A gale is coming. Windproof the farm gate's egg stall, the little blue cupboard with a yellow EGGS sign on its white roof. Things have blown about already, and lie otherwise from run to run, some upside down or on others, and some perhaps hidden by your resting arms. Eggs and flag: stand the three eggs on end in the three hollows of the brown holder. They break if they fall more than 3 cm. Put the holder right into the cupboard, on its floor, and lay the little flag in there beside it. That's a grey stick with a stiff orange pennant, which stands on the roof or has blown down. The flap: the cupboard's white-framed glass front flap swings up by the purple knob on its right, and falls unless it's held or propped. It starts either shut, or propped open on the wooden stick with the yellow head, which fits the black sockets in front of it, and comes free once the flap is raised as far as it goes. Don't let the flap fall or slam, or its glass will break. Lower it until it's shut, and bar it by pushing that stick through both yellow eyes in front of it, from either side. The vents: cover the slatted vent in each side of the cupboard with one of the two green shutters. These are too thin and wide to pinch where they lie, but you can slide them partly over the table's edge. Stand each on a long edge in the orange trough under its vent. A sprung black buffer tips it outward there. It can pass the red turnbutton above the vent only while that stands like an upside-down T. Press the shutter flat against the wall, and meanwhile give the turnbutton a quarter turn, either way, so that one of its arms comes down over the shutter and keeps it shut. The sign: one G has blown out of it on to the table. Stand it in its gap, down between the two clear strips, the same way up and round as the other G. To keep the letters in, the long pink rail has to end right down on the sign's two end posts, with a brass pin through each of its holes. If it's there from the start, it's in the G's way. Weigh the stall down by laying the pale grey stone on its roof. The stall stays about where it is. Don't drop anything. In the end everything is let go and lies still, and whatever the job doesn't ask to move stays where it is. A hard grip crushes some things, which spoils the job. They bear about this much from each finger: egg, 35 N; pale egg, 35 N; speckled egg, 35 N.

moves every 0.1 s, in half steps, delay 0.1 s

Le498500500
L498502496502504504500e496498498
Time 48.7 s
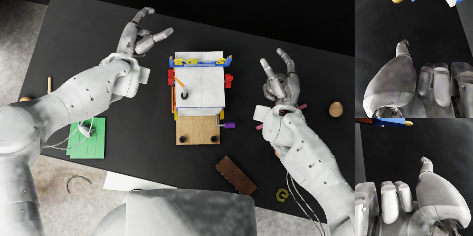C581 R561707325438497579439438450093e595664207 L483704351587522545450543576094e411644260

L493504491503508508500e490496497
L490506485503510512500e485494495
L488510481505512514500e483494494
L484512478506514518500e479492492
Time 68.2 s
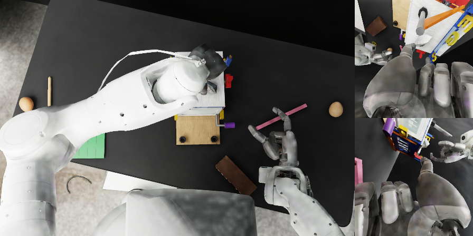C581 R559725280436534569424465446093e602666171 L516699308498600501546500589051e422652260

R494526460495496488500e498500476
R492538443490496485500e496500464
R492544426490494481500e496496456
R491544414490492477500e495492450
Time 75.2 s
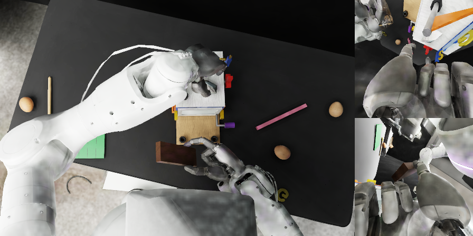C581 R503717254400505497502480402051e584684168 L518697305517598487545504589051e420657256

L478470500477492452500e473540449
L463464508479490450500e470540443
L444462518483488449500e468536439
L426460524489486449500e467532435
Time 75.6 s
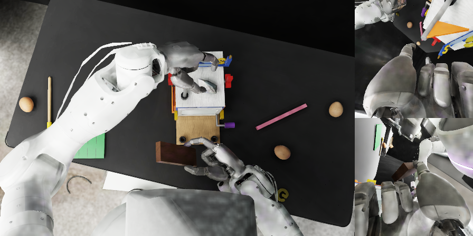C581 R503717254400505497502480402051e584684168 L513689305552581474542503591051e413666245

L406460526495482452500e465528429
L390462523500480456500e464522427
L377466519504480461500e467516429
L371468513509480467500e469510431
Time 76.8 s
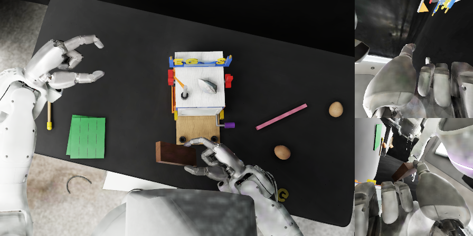C581 R503717254400505497502480402051e584684168 L448667311595530507502470595051e396672208

L496498500
hold
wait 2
L509514487498500498500e499500490
L536554456489504495500e496500464
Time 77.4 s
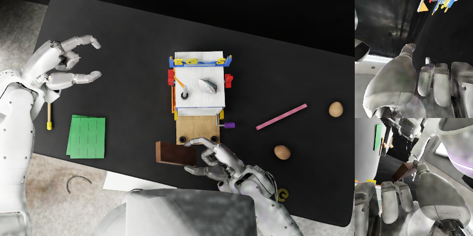C581 R503717254400505497502480402051e584684168 L447667310595529508501470595051e396672206

L566596417477506490500e492496437
L582616377468504485500e489488411
L585616347460500480500e489476397
L579602333456494478500e491466396
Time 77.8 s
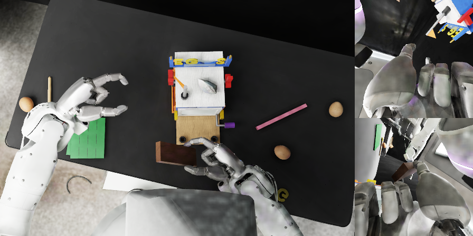C581 R503717254400505497502480402051e584684168 L462687288598520500502488599051e394670192

L564576343456490480500e493460408
L545546373462490482500e495464428
L524522423477494488500e498476458
L507508473492498497500e498490484
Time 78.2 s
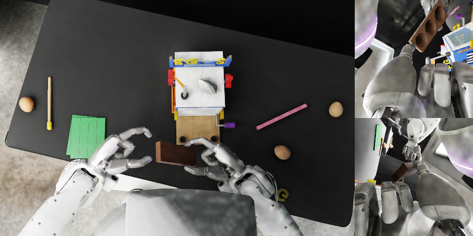C581 R503717254400505497502480402051e584684168 L474701259600506502497517598051e393663175

hold
hold
hold
hold
L504502498498494502521
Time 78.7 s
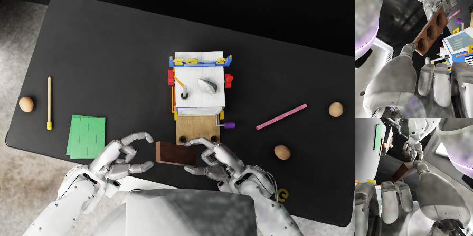C581 R503717254400505497502480402051e584684168 L475702257600506502497519598051e393662173

L509502493498490502521
L514502495498494502510
L516500498
L516500500
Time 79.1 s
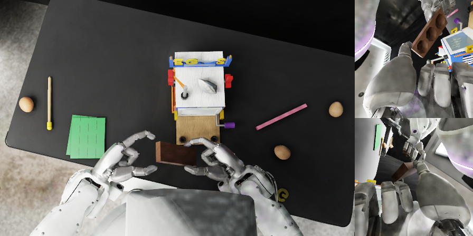C581 R503717254400505497502480402051e584684168 L477702256599507507492520598071e394662171

L514502501
L510500501
L510500501
L508500501
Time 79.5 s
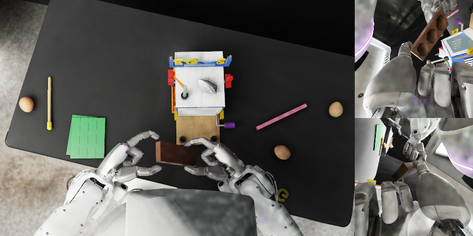C581 R503717254400505497502480402051e584684168 L480703256599508507492520598072e395664171

L508500501
L508502501
L506502501
L506500501
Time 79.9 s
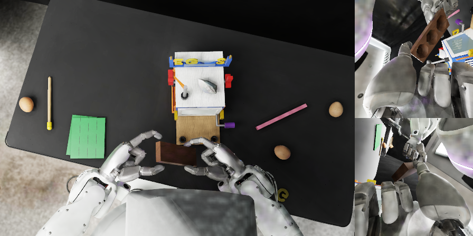C581 R503717254400505497502480402051e584684168 L482703256599507507492520598072e396665171

L506500501
L506500499
L506500499
L506500501
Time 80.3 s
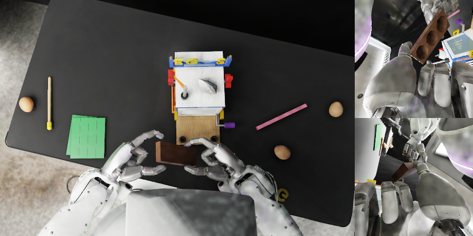C581 R503717254400505497502480402051e584684168 L483703256599507507492520598072e397665172

L508500501
L508502499
L506502499
L506500501
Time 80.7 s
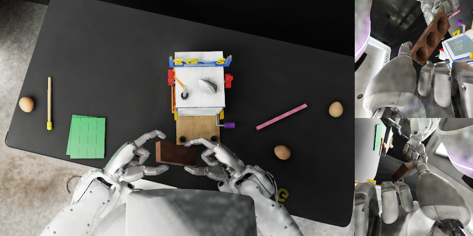C581 R503717254400505497502480402051e584684168 L484703256599507507492520598072e397666172

L506500501
hold
L500500500500500500460
L500500500500500500460
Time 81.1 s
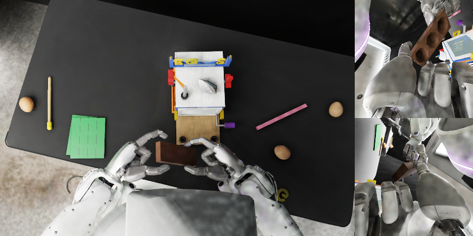C581 R503718254400505497502480402051e584684168 L485703256600507507492520598062e398666172

L500500502500500500481
L500500502500500500481
L500502500500500500481
hold
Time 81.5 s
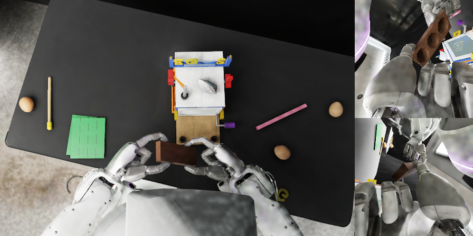C581 R503718254400506497501480402051e584684168 L485703256600507506492520598052e398666172

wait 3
R500498498500498502525
R500498500500498502525
R500500500500500500516
R502502502
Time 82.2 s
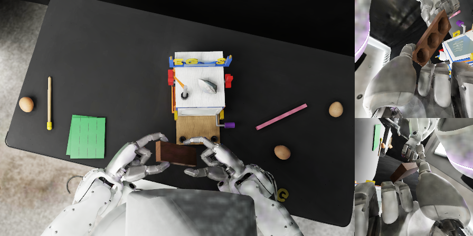C581 R502717253400504496503480402070e584684168 L485703256600507506492521598052e398666172

hold
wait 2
R512500503
R520500502
R522498500
